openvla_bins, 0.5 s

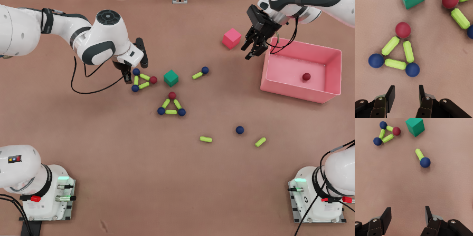R 295 -281 1058, -45 56 69, -13 -81 58, 58. L -211 -175 1061, 0 37 93, 26 90 -35, 42. Camera 1032, 0 -36 -93

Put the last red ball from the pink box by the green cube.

176 132 119 123 169 154 167 128 128 128 128 128 128 120
